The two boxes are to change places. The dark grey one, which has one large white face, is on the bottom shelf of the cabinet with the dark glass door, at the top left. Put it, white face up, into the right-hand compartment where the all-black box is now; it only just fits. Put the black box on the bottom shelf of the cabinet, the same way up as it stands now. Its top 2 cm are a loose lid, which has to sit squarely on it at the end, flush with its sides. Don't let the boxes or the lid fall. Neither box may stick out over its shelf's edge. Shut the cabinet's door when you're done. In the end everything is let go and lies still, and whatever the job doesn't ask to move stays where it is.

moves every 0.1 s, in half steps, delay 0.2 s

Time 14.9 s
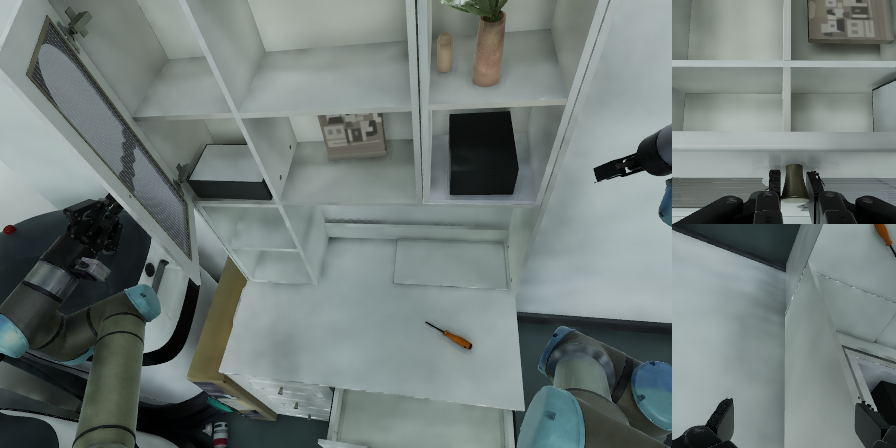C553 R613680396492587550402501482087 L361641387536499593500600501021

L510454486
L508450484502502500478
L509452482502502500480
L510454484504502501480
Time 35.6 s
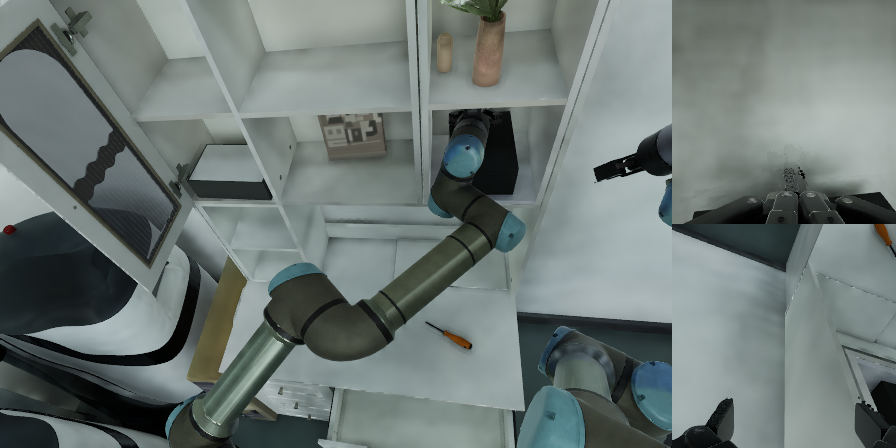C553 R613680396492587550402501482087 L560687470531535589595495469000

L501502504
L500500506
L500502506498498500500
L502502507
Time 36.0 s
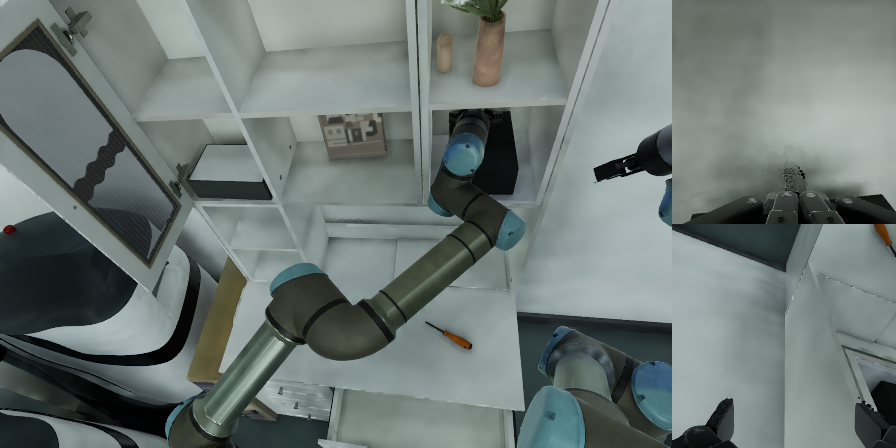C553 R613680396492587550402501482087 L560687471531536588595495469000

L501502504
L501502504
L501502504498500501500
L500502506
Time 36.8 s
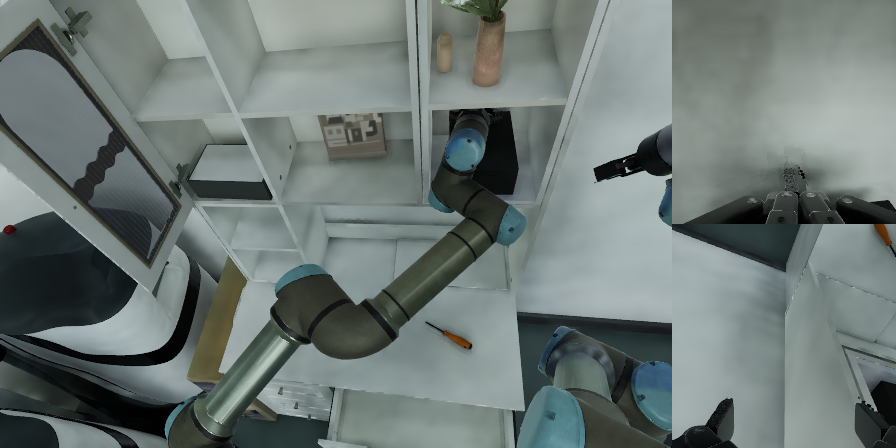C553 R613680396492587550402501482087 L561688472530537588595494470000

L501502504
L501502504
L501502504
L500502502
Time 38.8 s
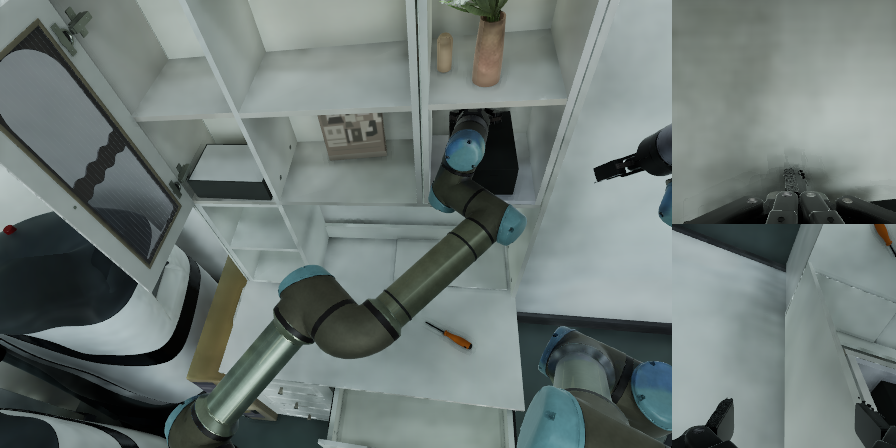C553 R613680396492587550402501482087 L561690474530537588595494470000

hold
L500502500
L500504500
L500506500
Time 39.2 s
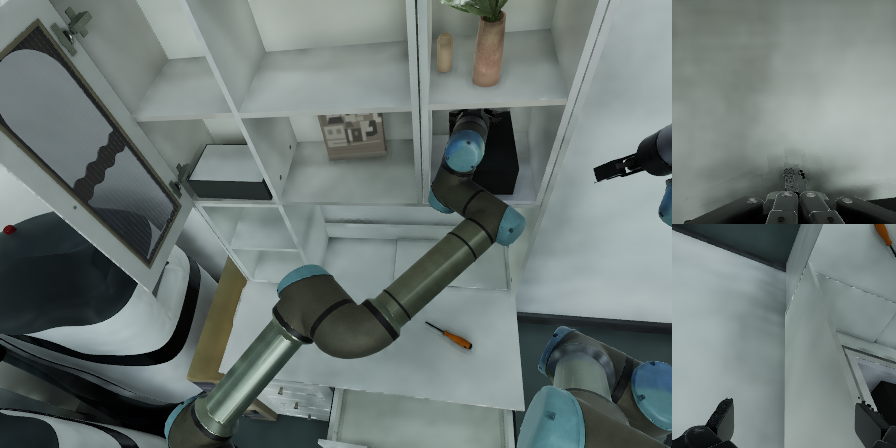C553 R613680396492587550402501482087 L561690474530537588595494470000

L500508500
L500506500
L500500500
hold
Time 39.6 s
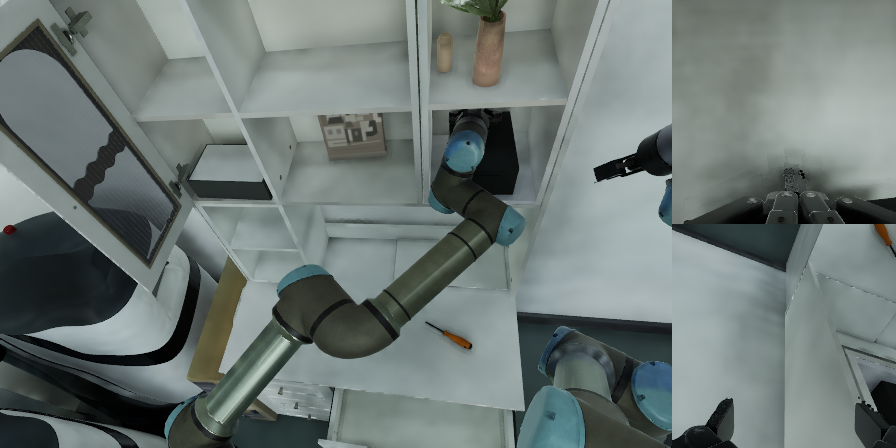C553 R613680396492587550402501482087 L561690474530537588595494470000

L502498500
hold
hold
hold
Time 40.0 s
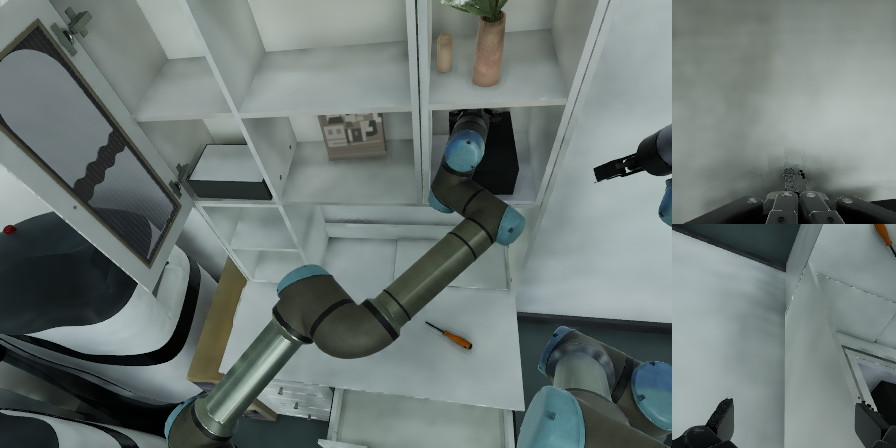C553 R613680396492587550402501482087 L561690474530537588595494470000

hold
L500502494
L497502487
L497498481
L500500500
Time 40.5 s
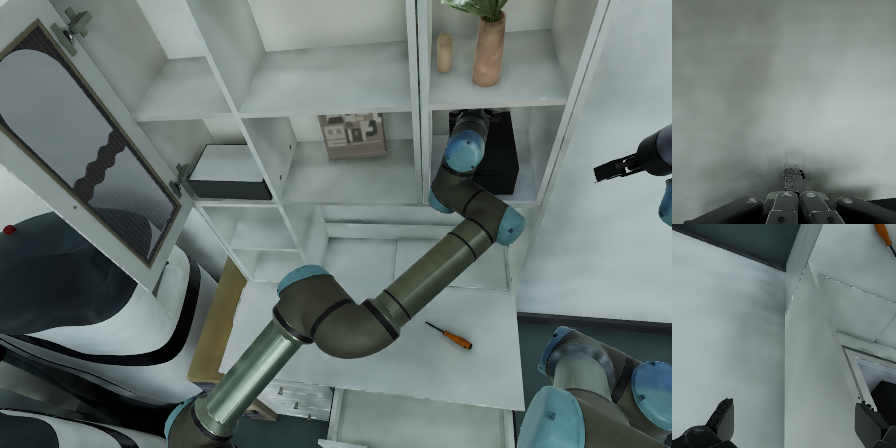C553 R613680396492587550402501482087 L560689474530537588595494470000

L500500500
L509510523
L501508511
L500498508
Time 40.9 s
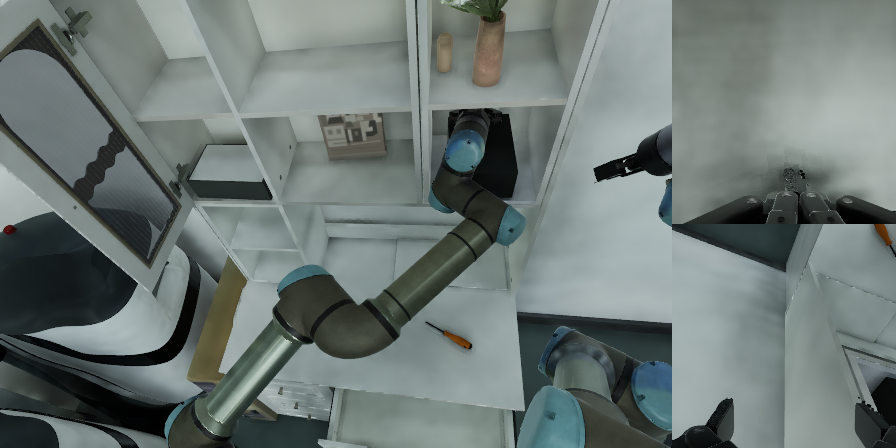C553 R613680396492587550402501482087 L561691474530537588595494470000

hold
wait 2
L499498498
L498498493
L499496489
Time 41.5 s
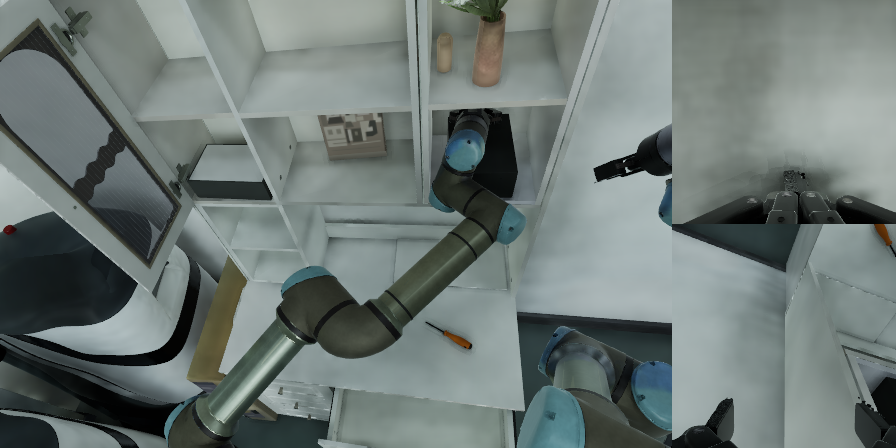C553 R613680396492587550402501482087 L561691475530538588595495470000

L499494489
L500494482
L498494477
L499494479
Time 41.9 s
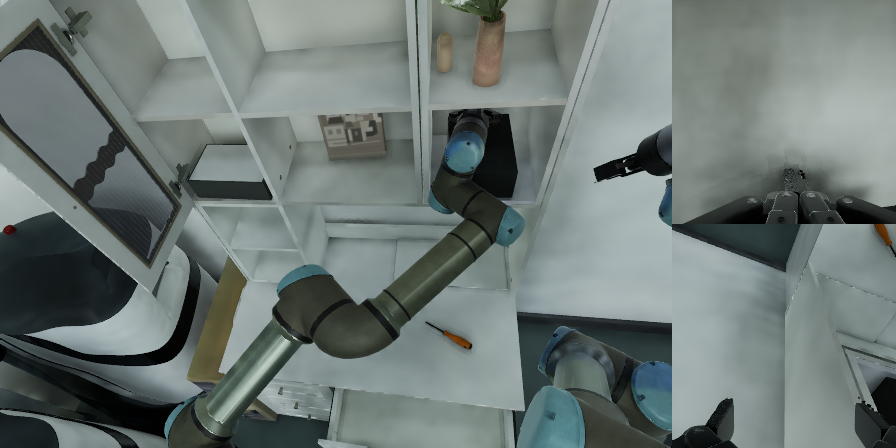C553 R613680396492587550402501482087 L560691473530538588595495470000

L500496482
L502498482
L501498480
L500498482
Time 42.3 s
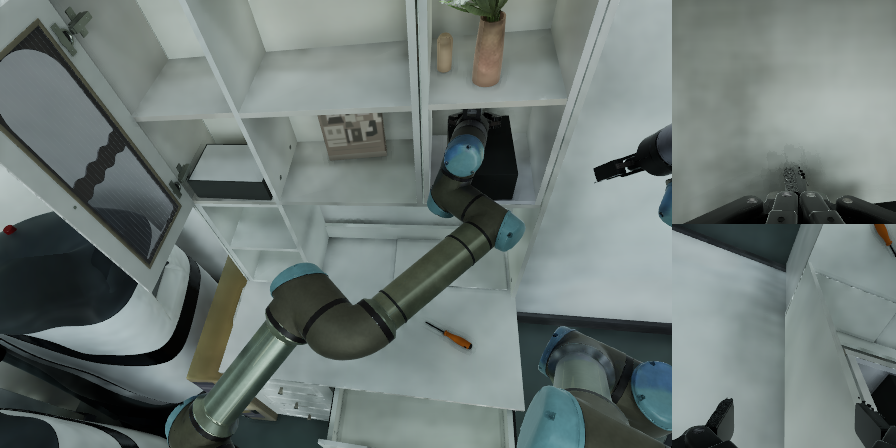C553 R613680396492587550402501482087 L560691470530537588595495470000

L500500482
L502500482
L502500484
L501500486
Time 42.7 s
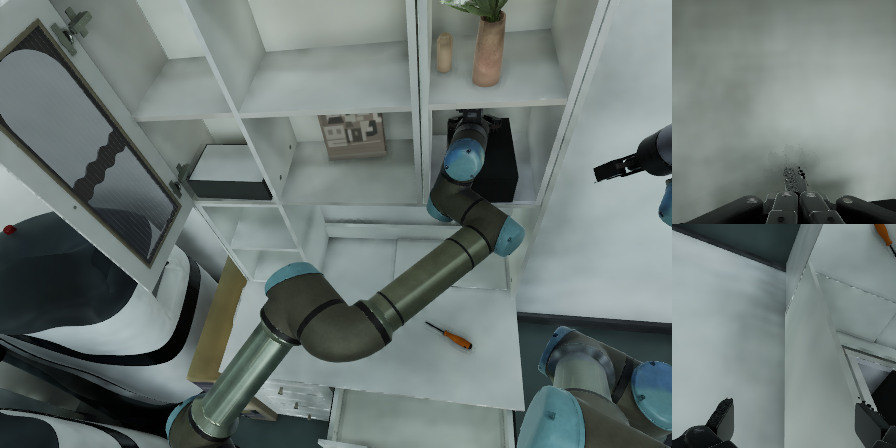C553 R613680396492587550402501482087 L559690467530537588595494470000

L501500486
L503500488
L503500488
L503500488
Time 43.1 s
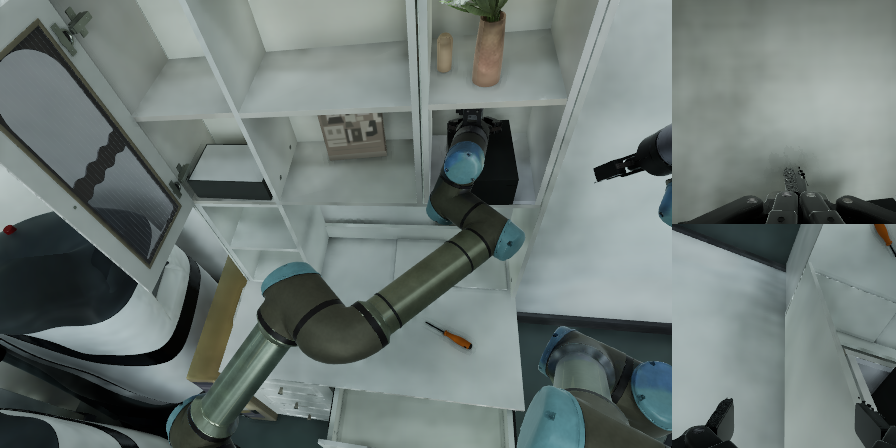C553 R613680396492587550402501482087 L559690465530537588595494470000

L503500488
L502500490
L502500492
L502500492
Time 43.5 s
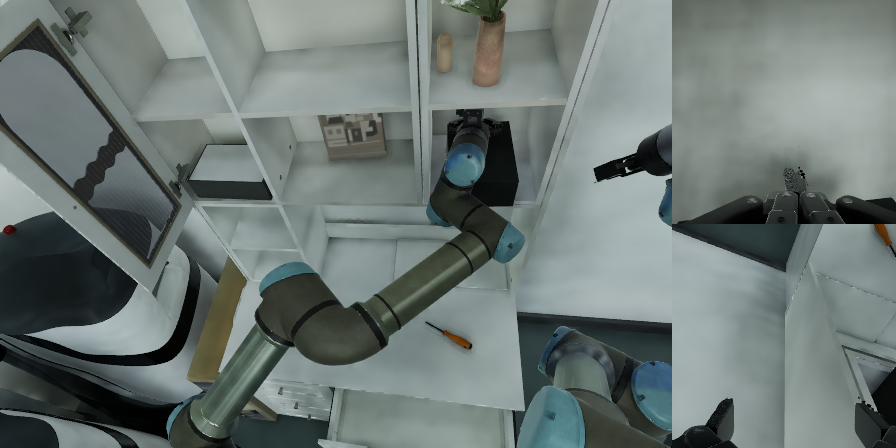C553 R613680396492587550402501482087 L559690464530537588595494470000

L504500493
L502500490
L502500490
L502500490
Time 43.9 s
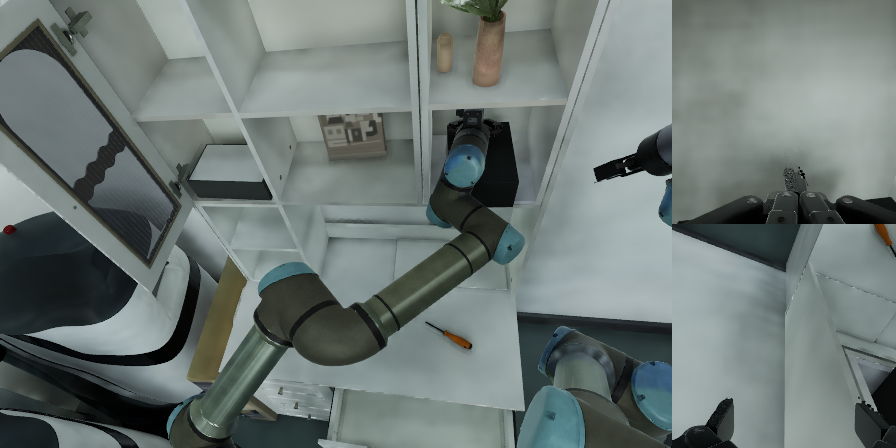C553 R613680396492587550402501482087 L559690463530537588595494470000

L504500493
L502502490
L502502490
L502502490
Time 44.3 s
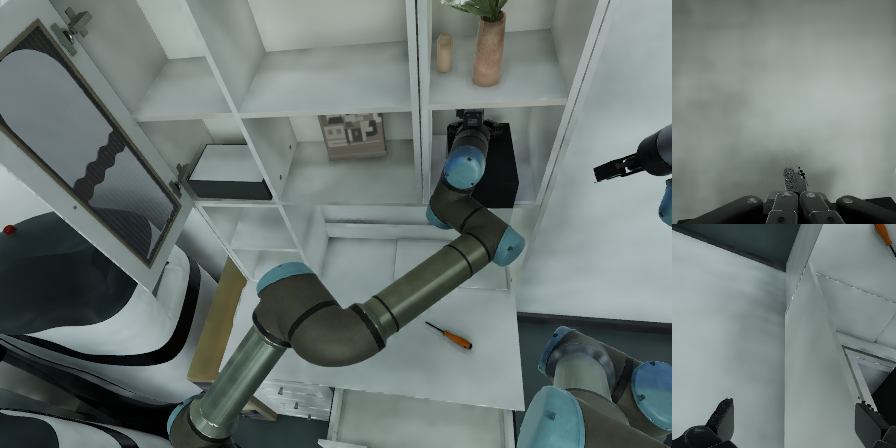C553 R613680396492587550402501482087 L559690462530537588595494470000

L503502495
L503502495
L505502497
L505502497
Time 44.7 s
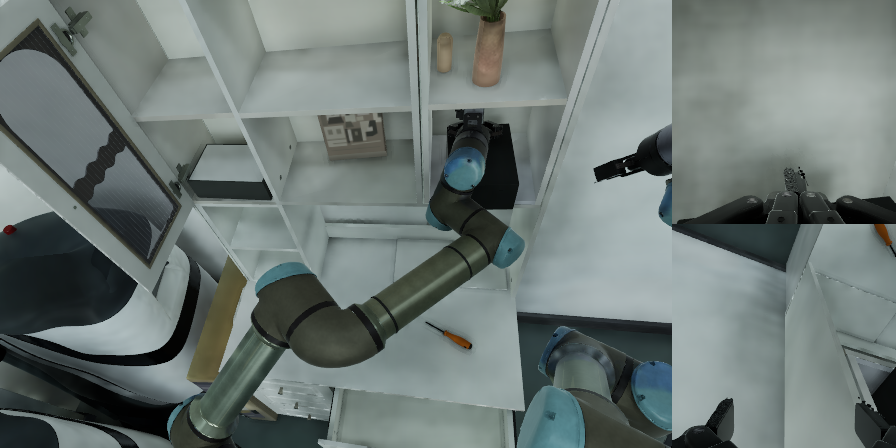C553 R613680396492587550402501482087 L558690462530537588595494470000

L505502497
L503502497
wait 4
L500502490
L499500481
L498500475
L498500477
L498502477
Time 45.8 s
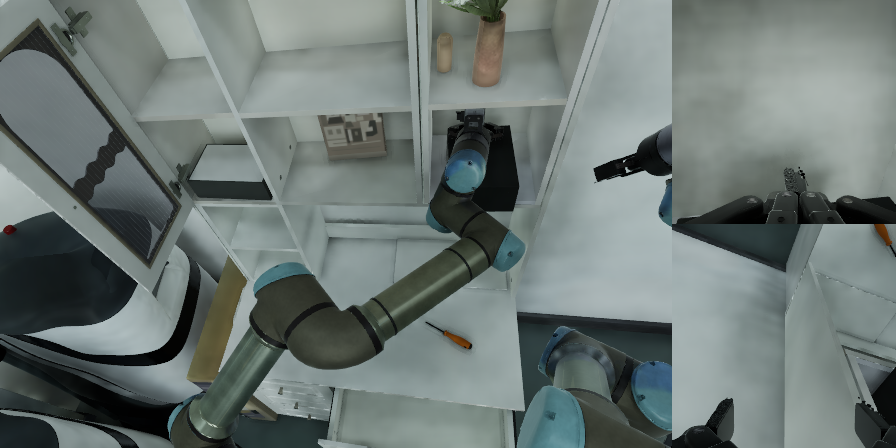C553 R613680396492587550402501482087 L558690459530537588595494470000

L496502476
L498502483
L498502485
L500500500
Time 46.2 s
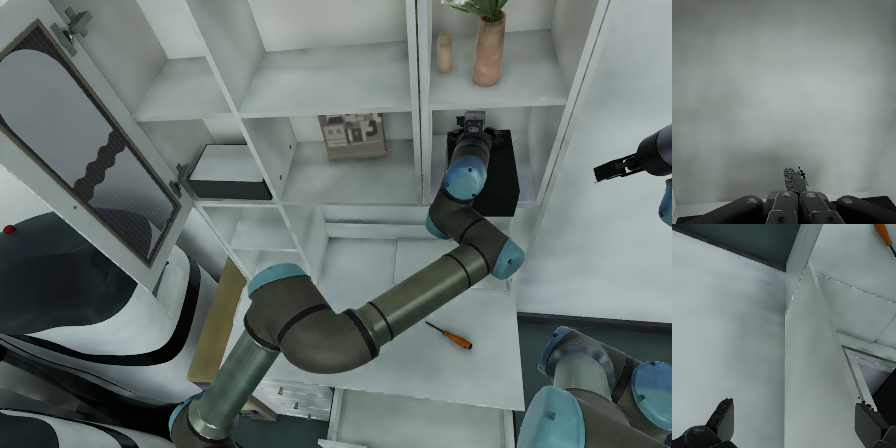C553 R613680396492587550402501482087 L558690455530537588595494470000

L500500500
L506502518
L500500515
L500498510
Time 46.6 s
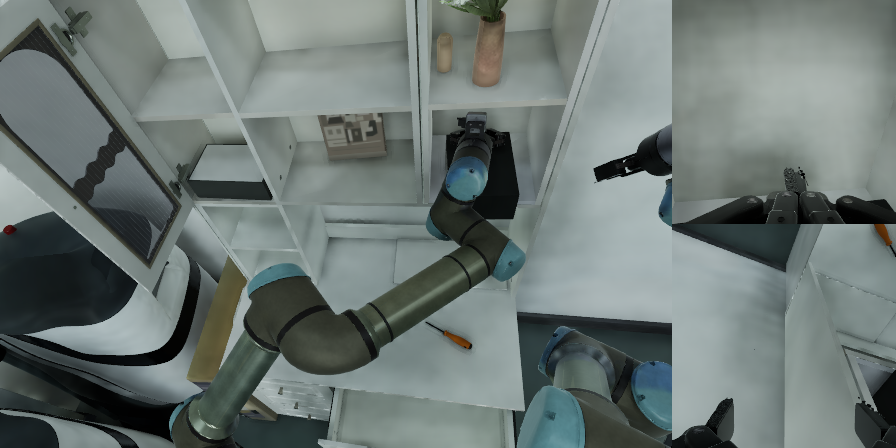C553 R613680396492587550402501482087 L559690455530537588595494470000

L497498503
L498498501
L498498501
L495498495
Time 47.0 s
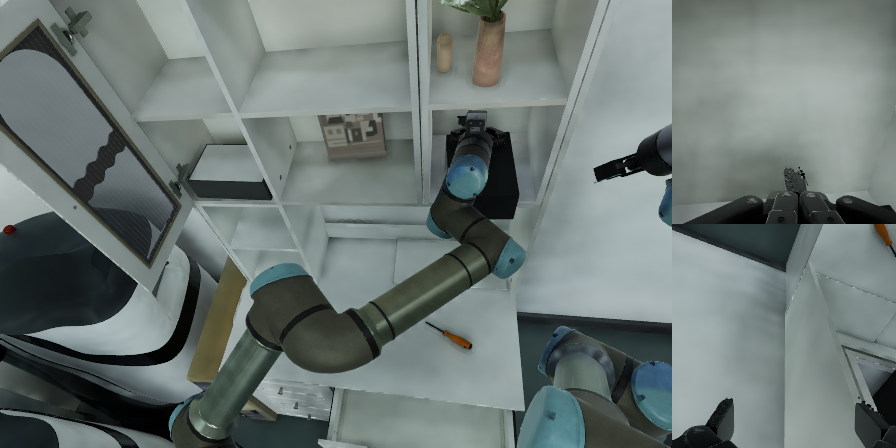C553 R613680396492587550402501482087 L559690456530537588595494470000

L495498488
L494496484
L499496481
L499496481
L499498481
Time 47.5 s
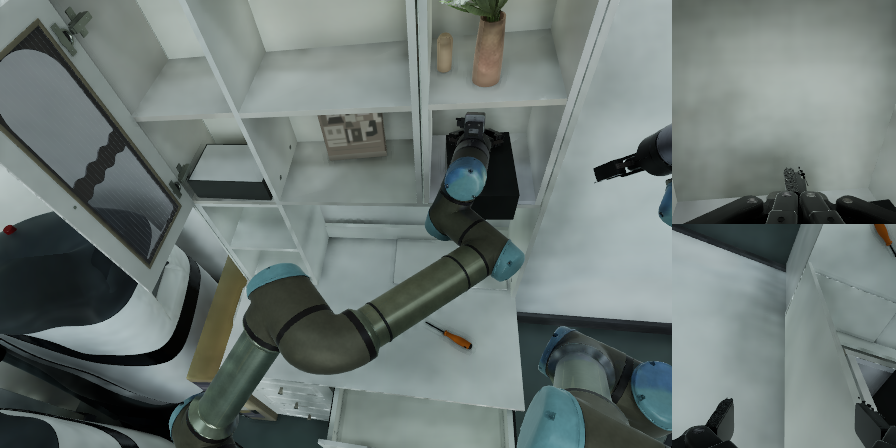C553 R613680396492587550402501482087 L557690454530537588595494470000

L500498485
L499500487
L500500485
L500500485
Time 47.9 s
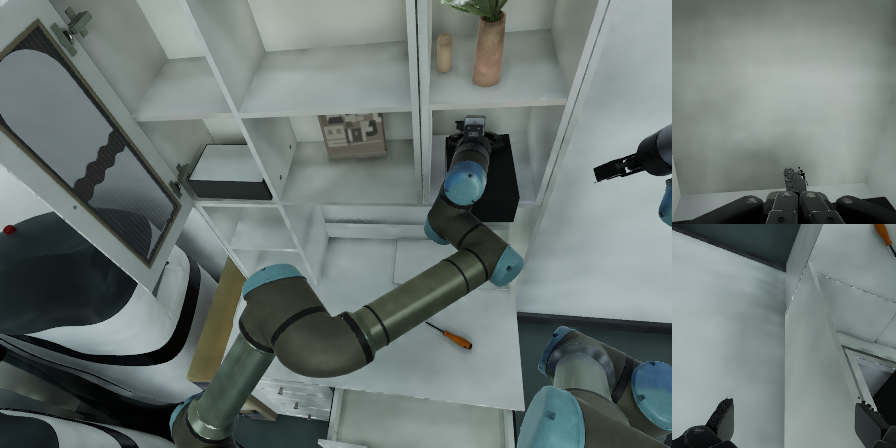C553 R613680396492587550402501482087 L557690452530537588595494470000

L502492492
L504484501
L502472500
L501470496
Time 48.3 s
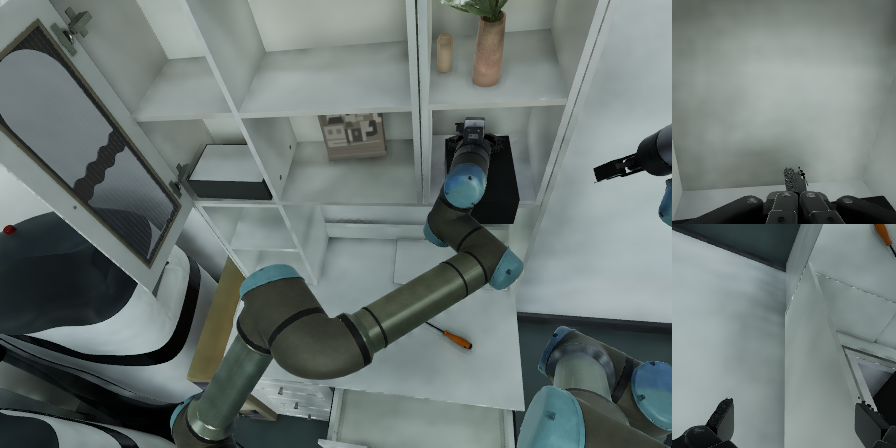C553 R613680396492587550402501482087 L557689451530537588595494470000

L499480496
L501484496
L502494499
L502494499
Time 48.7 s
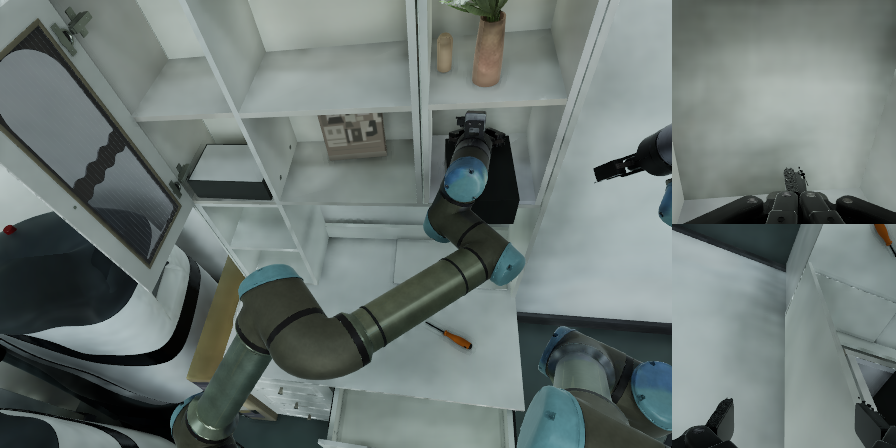C553 R613680396492587550402501482087 L557686450530538588595495470000

L500496498
hold
hold
hold
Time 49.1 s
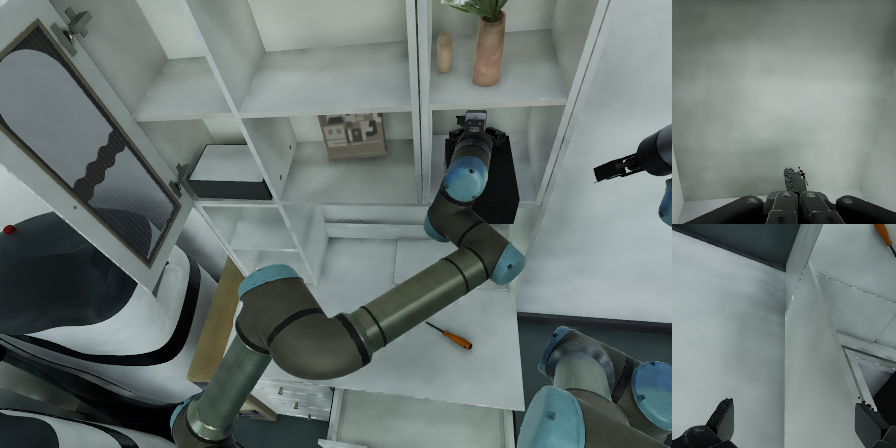C553 R613680396492587550402501482087 L557685450530537588595494470000

hold
L498496491
L496486468499500498500
L487474435497502497500
L478466406495502495500
L463464384495502495500
L451466368496502493500
